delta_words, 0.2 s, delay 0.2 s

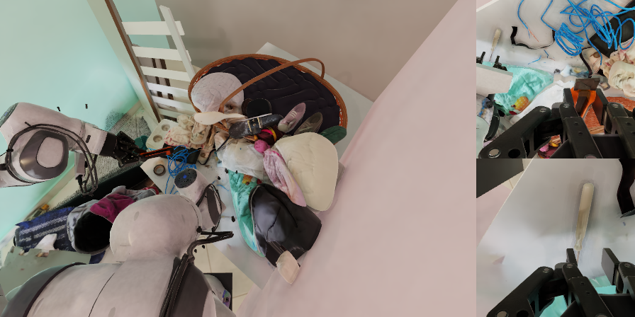R -84 915 202, 19 98 -8, 5 7 100, 33. L -333 681 347, 51 85 13, -35 7 93, 26. Camera 975, 0 90 44, 100 0 0

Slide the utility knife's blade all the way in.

R left 4 down 14 near 1 tipaway 2 ccw 1 tipright 6 close 1 L right 69 up 56 away 124 tipaway 1 ccw 19 tipleft 1 close 25
